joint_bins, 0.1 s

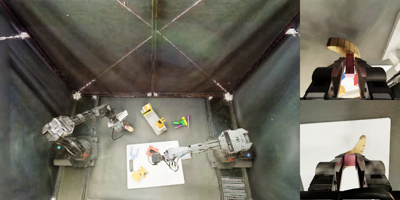R joints 8 8 14 5 73 6, -74 -123 105, -6 -12 -99, -100 -2 7, 16. L joints 49 -2 40 138 -55 -41, 158 182 76, -28 -47 -84, 48 -82 30, 16. Camera -210 14 1247, 44 1 -90, 1 -100 0

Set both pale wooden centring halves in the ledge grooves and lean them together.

122 118 136 129 124 119 0 129 124 131 121 132 136 0
